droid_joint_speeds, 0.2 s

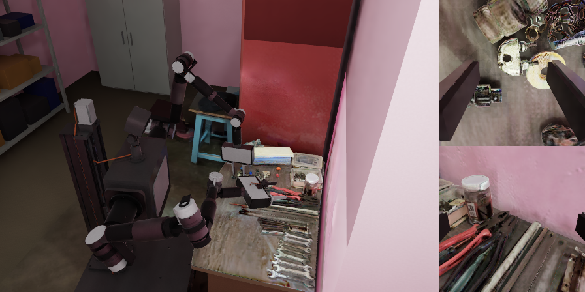R joints 26 80 -13 -106 30 63 99, 656 -15 147, 88 41 -22, 42 -91 0, 82. L joints -78 91 79 -115 2 -48 92, 480 235 23, 7 -1 -100, 97 -23 7, 41. Torso joints 227. Base. Camera 531 -1170 1146, -9 82 -56, 99 10 0

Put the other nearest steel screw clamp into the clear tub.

[0.00, 0.00, 0.00, 0.00, 0.00, 0.00, 0.00, 0.00, 0.09, -0.03, -0.05, -0.03, 0.14, 0.10, -0.12, 0.50, 0.000, 0.000, 0.000, 0.00]
